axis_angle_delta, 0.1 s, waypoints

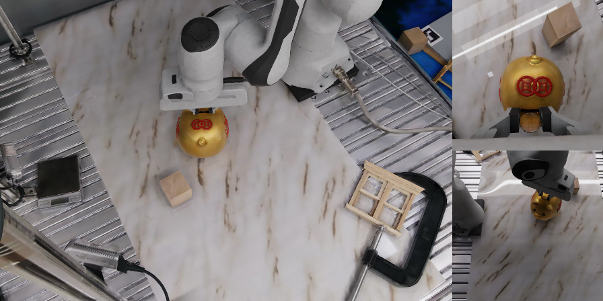R 341 46 139, -4 -5 -100, 92 -40 -2, 24. Camera 576 518 985, -24 -37 -90, -87 48 4

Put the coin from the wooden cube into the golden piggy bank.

position: 0.5 -0.1 -0.8; rotation: -0.12 -0.95 -0.28 1.3; gripper: 2.1
